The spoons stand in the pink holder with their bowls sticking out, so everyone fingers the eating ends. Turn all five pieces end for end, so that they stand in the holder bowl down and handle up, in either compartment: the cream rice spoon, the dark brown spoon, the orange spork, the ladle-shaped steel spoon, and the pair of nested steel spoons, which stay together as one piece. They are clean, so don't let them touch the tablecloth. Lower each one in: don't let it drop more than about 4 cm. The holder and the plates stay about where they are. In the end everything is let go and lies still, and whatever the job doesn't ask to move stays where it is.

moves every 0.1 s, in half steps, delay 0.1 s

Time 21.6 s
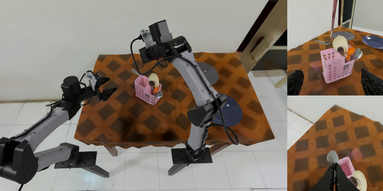C557 R493624390452567556580507560004 L457649365580518557558497419078

R513528492504480455497 L509514503504502506500
R509522490502484467497 L509510499504504506500
R504518489499488478497 L509502492505506504500
R497510491500490487497 L510496489504508501500
R493508489499492491497 L510496489504508501500
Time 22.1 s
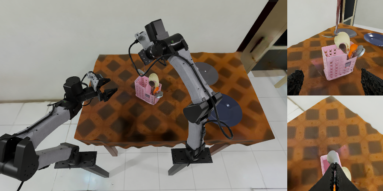C557 R495626391460572557574489566004 L457652366579521557559497419078

R495510490496494492497 L510496489504508501500
R496510492496496492497 L510496489504508501500
R496510492496496492497 L508496488504508501500
R497512491496496492497 L510496489504508501500
R499514491496496492497 L510496489504508501500
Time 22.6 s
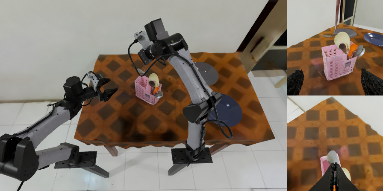C557 R494625391460572557574488567004 L457652366579521557559497419078

R499516491494496492497 L508496488504508501500
R499516491494496492497 L508496488504508501500
R499516491496496492497 L508496488504508501500
R499514491496496492497 L508496488504508501500
R499516491494496492497 L508496488504508501500
R499516491494496492497 L508496490504506501500
R499514491496496492497 L507496492
R499514491496496492497 L504498493
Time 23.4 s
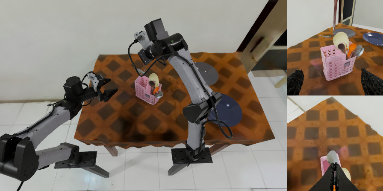C557 R494625391460572557573488567004 L457652365580520556557498418078

R499516491494496492497 L502498494
R499516491494496492497 L501498496
R499516491496496492497 L501498496
R499514491496496492497 L501498496
R499516491494496492497 L501498496
R499514491496496492497 L501498496
R499514491496496492497 L501498496
R499514491496496492497 L501498496
R499516491494496492497 L501498496
R499516491494496492497
R499514491496496494497
R499512491496496494497
R499512491496496494497
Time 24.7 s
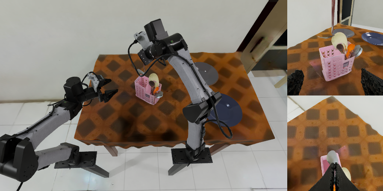C557 R494626391460572557573488567004 L458651364581520555556499417078

R499512491496496494497
R499512491496496494497
R499512491496496494497
R498510493496498494497
R499508496
hold
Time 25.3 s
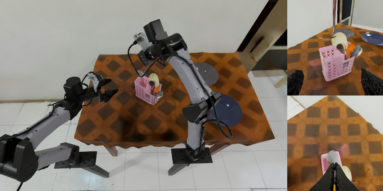C557 R494627390461574555572487568004 L458651364581520555556499417078

hold
hold
R502496501
hold
hold
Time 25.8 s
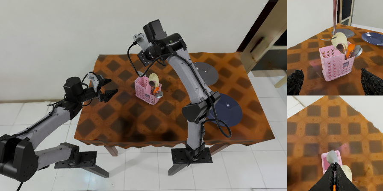C557 R494627390461574555572487568004 L458651364581520555556499417078

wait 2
R503516503497500497497
R507530504494500494497
R506542506489498494497
R503554509487496494497
R496540518495496503497
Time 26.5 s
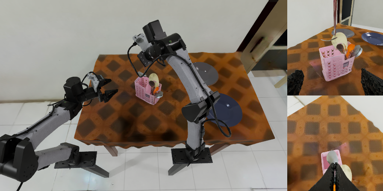C557 R494629390462576553571487569004 L458651364581520555556499417078

R488522523505494510497
R487526525510496514497
R489524522514496515497
R496524513515498518497
R496522511517498518497
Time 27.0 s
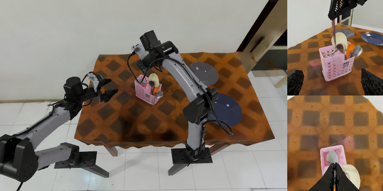C557 R493645391465581548569488571004 L458651364581520555556499417078

R496526511517498518497
R495532515517498518497
R495510515517498518497
R496508513517498518497
R497506514520498517497
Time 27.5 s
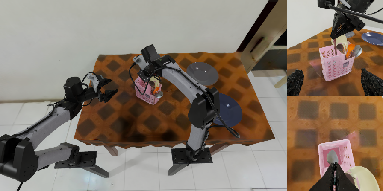C557 R493661391465581547569488571004 L458651364581520555556499417078

R502514507523500514497
R503518505524502510497
R499494508524502510497
R499484510524502510497
R497480508525502508497
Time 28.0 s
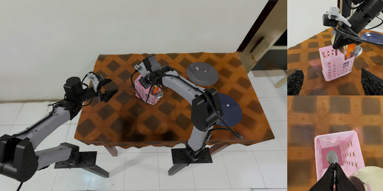C557 R495672390465579550569486571004 L458651364581520555556499417078

R501484503521502507497
R500486500519502506497
R499484502518502508497
R499482502516500509497
R500480500516500509497
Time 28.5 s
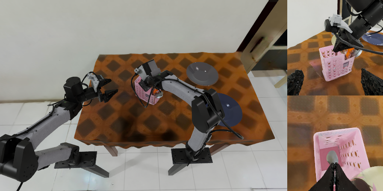C557 R495676389466577554569482570004 L458651364581520555556499417078

R500482500512500508497
R501488496508500507497
R500494494503498505497
R500494494
R501492492
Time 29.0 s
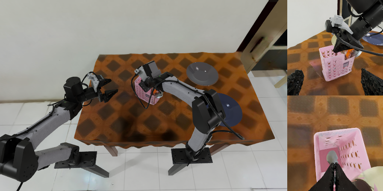C557 R495676389465576555570481569004 L458651364581520555556499417078

R501492492
R501492492
R501492492
R501492492
R500492494
R499492496
R498492499
R498494499
R498492499
R498492499
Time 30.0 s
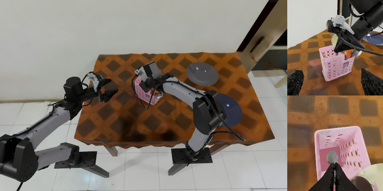C557 R495676388465575555570481569004 L458651364581520555556499417078

R498492499
R498492499
R498492499
R498494499
R498494499
R497494501
R497494501
R497494501
R497494501501500503516 L501496503503500499481
R497494501501500503516 L503490503507498498481
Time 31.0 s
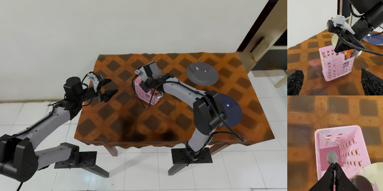C557 R495676388465575555570481569005 L458651364581520555556499417074

R498476499506500506512 L508488501508498496469
R501458498512502508500 L511484497510498495478
R506440487513500511500 L515490501510498495484
R509430480515498513500 L517494506510496495494
R537432478494502517514 L519498506510496495500
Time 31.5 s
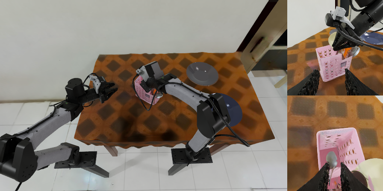C557 R496671387463572559570480569018 L460653363582520553555500416036

R562438478473504523514 L518504510508496494500
R590448488461510523509 L517512512504494493500
R601446494456516525500 L518518515502494494500
R592464488453516527500 L518520515501494496500
R583484485449514525500 L516518516501494496500
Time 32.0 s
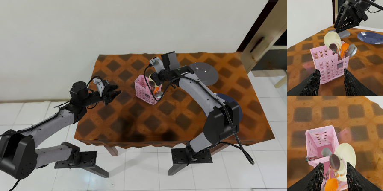C557 R511658388457572555576496564033 L465656361583518552553501415034

R557506487453510520500 L511518516499494496500
R532522494457506515500 L510520516499494496500
R499542496463500509500 L510516516499494497500
R482548496469496504500 L508514513
R482538496476498503500 L506508515501494496500
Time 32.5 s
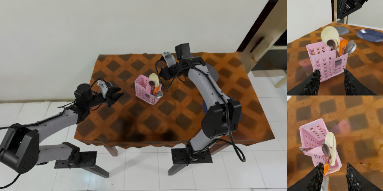C557 R521657388454577544579514559033 L467661361584520551552500415034

R487526500482498503500 L504506514499494496500
R494512504491500501500 L503502511501496496500
R501506511497502497500 L501498509
R501506511 L501498509
R501506509 L501498509
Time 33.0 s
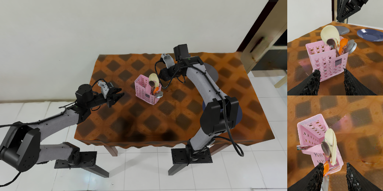C557 R520660389454579541579516559033 L468662362583520552553499415034

R501506509 L501498509
R499506510 L501496511
R499506510 L501496511
R501506509 L501496511
R501506509 L501496511
R501506509 L501496511
R501506511 L501498509
R501506509 L500500506
R501506509
R501506509
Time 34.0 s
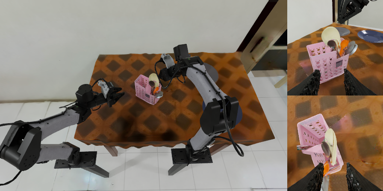C557 R520660389454579541579516559033 L468661362583518552553500415034

R501506511
R501506509
R501506509
R500508506
R500508506
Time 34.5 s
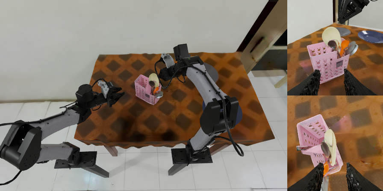C557 R521660389454579541579515559033 L468662363583518553554499416034

R500508506
R500508506
R494516506492498499500
R485522506487496502500
R481526506487494500500
R476530503487492500500
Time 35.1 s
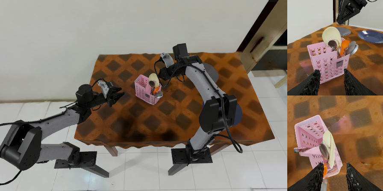C557 R520661391455579540579516559033 L468662363583518553554499416034

R475532500487490500500
R476532503487490500500
R482524503489492501500
R483524501489494501500
R484522499489494501500
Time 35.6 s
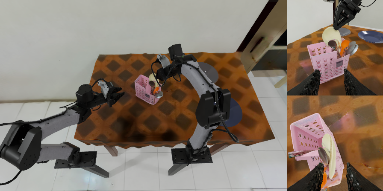C557 R517666393455582536578517560033 L468662363583518553554499416034

R482522496489494501500
R484524497489494501500
R487522496489494501500
R489518496491496501500
R489516496491496501500
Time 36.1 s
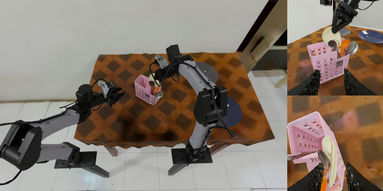C557 R515669394455583533577518561033 L468662363583518553554499416034

R489514494491496501500
R492510497496496501500
R499506497498498499500
R499504497
R499504497
R499504497
R499504497
R499504497
R499504497
R499504497
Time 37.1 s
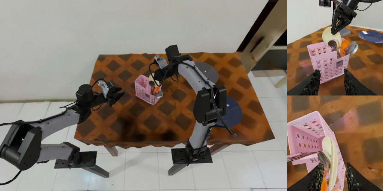C557 R514670394455583532577518561033 L468662363583518553554499416034

R499504497
R499504497
R499504497
R499504497
R499504497
R499504497
R499504497497500501467
R501504498497500501467
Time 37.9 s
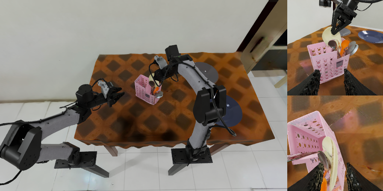C557 R514670394455583532577518562023 L468662363583518553554499416034

R501504498497500501487
R504504499498502499494
R504504499498502499494
R504504499498502499494
R501502496497500497494 L500502506489502501500
R498500493497496497494 L501504511476502503500
R496488488499492497494 L505492516466504499500
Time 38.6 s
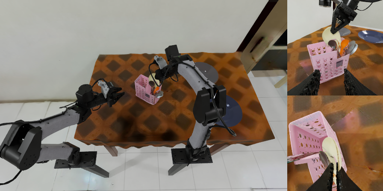C557 R514670393454583531576519562007 L468662363583519553554498416034

R492474485503488499494 L510474516464508494500
R498462487505486504494 L511464518461508491500
R505452491506484508494 L506466521454508491500
R510442495502480513494 L501466522453504491500
R514434496498478518494 L499464521453504491500
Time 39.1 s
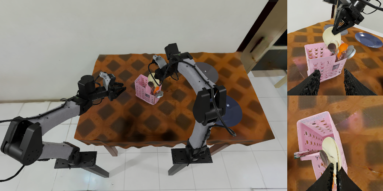C557 R513666392452583529571518568007 L470657368584525548553481417034

R517428499496478520494 L497464516450504492500
R517430493491478522494 L495462515450502492500
R513420485493478521494 L494462511450502492500
R513410479496480520494 L494462506448502491500
R513390462507484517494 L491462503449502489500
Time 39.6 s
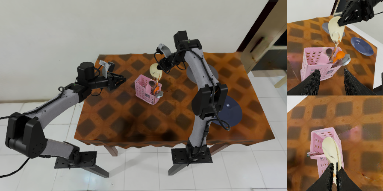C557 R516650396441577526561522576007 L471648374585531542552460425034

R511376449515488518494 L487462500449500489500
R499372445524490516494 L487460496449500489500
R490358448537492516494 L487458494449500489500
R478360457556488516494 L486456491449500489500
R471368467570482517494 L485458489447500489500
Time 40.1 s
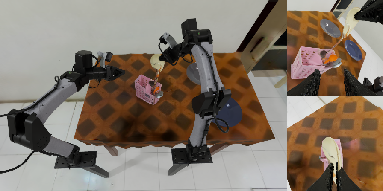C557 R516630393434569532555515582007 L470639377586536537552440439034

R455388477578474518494 L482458485447500489500
R448402491585470518494 L483458482447500489500
R447414493587470518494 L482456477447498489500
R449414487589470517494 L482456473445498488500
R452410474593470518494 L480456470445498488500
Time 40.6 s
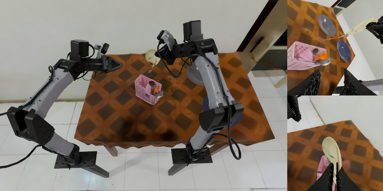C557 R509619387425550543543486589007 L468629378586539531550425457034

R455404464595470519494 L478458470445498488500
R461410451595470519494 L478458465446498486500
R464414442595470519494 L477458463446498486500
R471424429595472519494 L478458459444498486500
R474428420595472519494 L478456457444498486500
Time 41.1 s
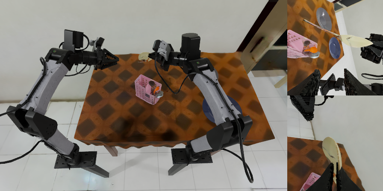C557 R501615380415525545529451582007 L465620376587541526547414479034

R480436409595474519494 L480460453446498486500
R484440402594474521494 L480460453446496486500
R493454394592476520494 L492468455453500489500
R499462390592478520494 L501476458460504489500
R503472389586480520494 L513490466469508492500
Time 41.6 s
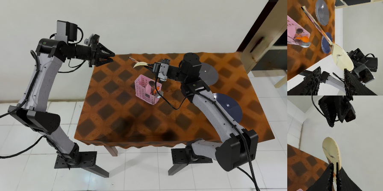C557 R496616365407501536522422559007 L463612373589542521542409501034

R507478391580482520494 L520500473475512494500
R509480404568486518494 L520502477483512494500
R511484415560490516494 L523500476485514495500
R511482434546492513494 L517496474489512494500
R513484449534496511494 L512494477489510494500
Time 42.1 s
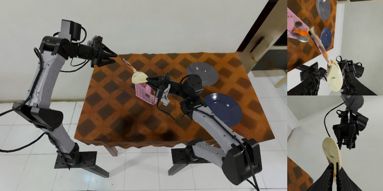C557 R496620349404484522522408532007 L465613373589543515542410508034

R510484470523498508494 L506494483491506495500
R508486482515500507494 L500494487493504496500
R506486487511502506494 L499494489493504496500
R506488487509502505494 L500494487495506496500
R508490490507502504494 L500494487495506496500
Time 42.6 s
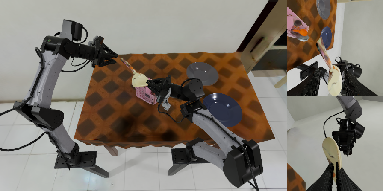C557 R496620345404481519523406525007 L466613373589543515542410509034

R508490490507502504494 L500494487495506496500
R508490490507502504494 L500492487496506494500
R508490490507502504494 L501490485496506494500
R508490490505502504494 L501490485496504494500
R508490490505502504494 L498490487495504496500
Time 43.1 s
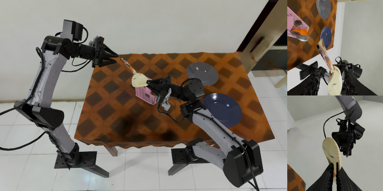C557 R496620345404481519523406525007 L466614373589543514542410509034

R507490492505502504494 L498490487495504496500
R507492492505502504494 L498490487495504496500
R506492494505502504494 L500492487495504496500
R506494494505502504494 L500494487495504496500
R506494494505502504494 L500494487495504496500
R506492494505502504494 L500494487495504496500
R506494494 L500494487495504496500
R506494494 L500494487495504496500
R506494494 L500494487495504496500
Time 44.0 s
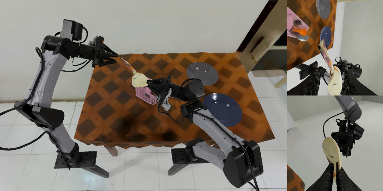C557 R496619345404481519524406524007 L466613373589543514542410509034

R506494494 L499494491
R506494494 L498496493
R506494494 L499498496
R506494494
R506494496
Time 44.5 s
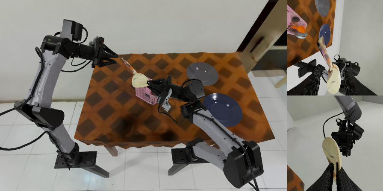C557 R496619344404480519524406523007 L467613371590542512541409510034

R503496499
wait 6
R501498503
R501498503
R501498503
R501498504 L506502506504502499500
R501498503 L515504511506502500500
R501498504 L525510527511502499500
L534516543516502501500
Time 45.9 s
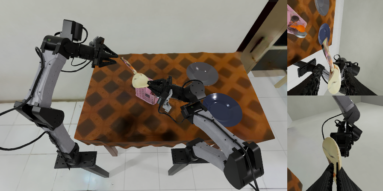C557 R497618344404479518525406522007 L467612371590541511540409510034

L540528551514502503500
L537536552509500505500
L527530545508498507500
L521522539508496507500
L518514535511496506500
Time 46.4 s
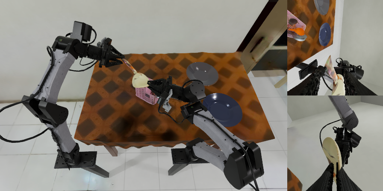C557 R497618344404479519525406521007 L473618376590542508541409508034

L515506530513496504500
L513504530513496504500
L514504528513496504500
L512502527511496504467
L509500524511496504467
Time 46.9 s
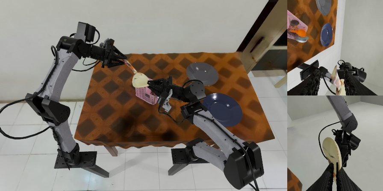C557 R497618344404479519525406522007 L475620377590543507543410508024

L505500516508498503488
L503508509503500503500
L503510505501502503500
L503510505
L503510505
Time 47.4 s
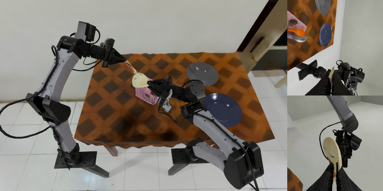C557 R497619344404479519525406522007 L475619377590542507542410510004

L503510505
L502510507
L503510505
L503510505
L501510504505502504497
